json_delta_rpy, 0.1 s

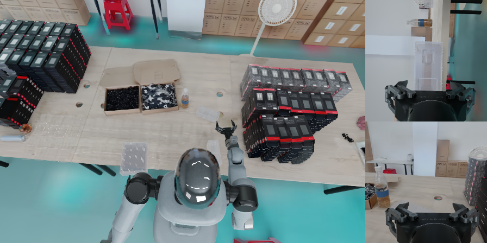R 545 -216 195, 96 16 -25, 16 -99 1, 102. L 131 396 37, 100 0 0, 0 0 -100, 102. Camera -124 40 1395, 47 3 -88, 8 -100 1

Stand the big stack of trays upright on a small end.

{"left": {"position": {"x": 7.9, "y": -0.1, "z": -0.2}}}
